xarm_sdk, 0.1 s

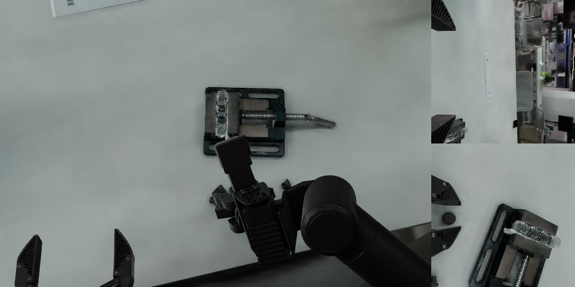R 423 -30 26, 48 7 -87, 15 -99 0, 31. L 371 216 227, 96 -15 -24, -15 -99 2, 108. Camera 158 66 1095, 31 -7 -95, -22 -97 0
right.set_servo_cartesian([422.6, -30.4, 25.6, 180.0, -29.0, 8.3])
right.set_gripper_position(244)
left.set_servo_cartesian([371.0, 216.5, 226.6, 176.0, -75.8, -4.9])
left.set_gripper_position(850)

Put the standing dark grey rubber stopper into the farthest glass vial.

right.set_servo_cartesian([422.9, -29.5, 25.0, 180.0, -29.1, 8.4])
right.set_gripper_position(169)
